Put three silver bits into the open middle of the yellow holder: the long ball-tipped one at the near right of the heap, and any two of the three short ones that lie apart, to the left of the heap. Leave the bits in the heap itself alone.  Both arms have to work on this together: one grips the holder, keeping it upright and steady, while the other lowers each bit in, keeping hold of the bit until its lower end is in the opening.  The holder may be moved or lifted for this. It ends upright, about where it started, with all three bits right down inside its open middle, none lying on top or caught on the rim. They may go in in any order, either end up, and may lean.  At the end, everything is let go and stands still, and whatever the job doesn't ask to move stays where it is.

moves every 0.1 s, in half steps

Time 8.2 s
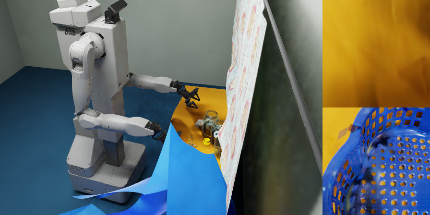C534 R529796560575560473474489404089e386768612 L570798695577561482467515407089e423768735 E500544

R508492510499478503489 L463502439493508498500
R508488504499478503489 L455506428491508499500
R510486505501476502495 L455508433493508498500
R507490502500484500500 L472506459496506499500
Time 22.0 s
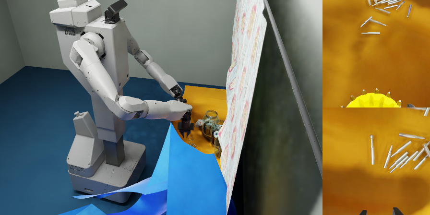C534 R536807609501600505600500491018e450713553 L541808664518550415402499478045e456745782 E500544

R491522535484494503500 L510502535502512499490
R503518520e500532525 L504502520502506499490
R509520503e487538519 L500502513502506499490
R496538493 L500504513
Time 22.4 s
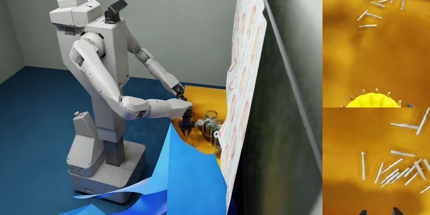C534 R539808612502600500600498493018e452716558 L541808667513550415401499484045e458743783 E500544

R475548502500500506500 L504502513501504497490
R485532505 L506502513
R496512508 L506502511
R503508508e493520511 L503502508
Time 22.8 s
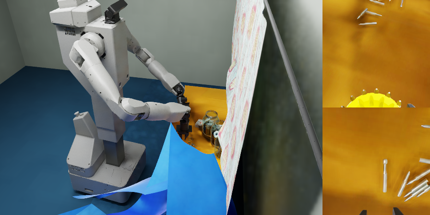C534 R536814612499600500600501493018e451720560 L541808668513550414401499485045e459743784 E500544

R501514504e491524511 L502502506
R496522506 L502502506
R485528507 L502502506
R491518505 L502502506
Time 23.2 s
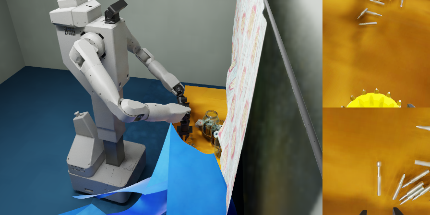C534 R536817612500600500600500493018e450722561 L541808668513550415401499485045e459743784 E500544

R497506505 L502504506
R499502504 L502504506
R499502503 L502502506
R499502503 L501500504
R499504503 L501500504
L501502504
L501502504
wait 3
R499506504
R498512507
